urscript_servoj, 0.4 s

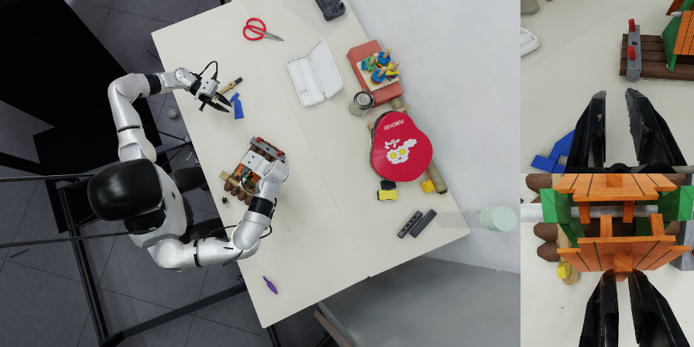R joints -101 -31 88 26 27 12 76, 315 -8 116, -14 21 -97, 82 57 0, 9. L joints -19 97 -53 10 -84 -28 -50, 286 252 122, 60 -70 -37, -76 -65 0, 16. Camera 240 -160 1040, 7 17 -98, 93 -37 0
servoj([-1.7631, -0.5461, 1.5315, 0.4484, 0.4744, 0.2126, 1.3217]) # right
rq_move(226) # right
servoj([-0.3330, 1.6995, -0.9300, 0.1804, -1.4614, -0.4962, -0.8810]) # left
rq_move(205) # left

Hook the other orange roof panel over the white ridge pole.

servoj([-1.7544, -0.5261, 1.5379, 0.4093, 0.4795, 0.2609, 1.2858]) # right
rq_move(255) # right
rq_move(201) # left
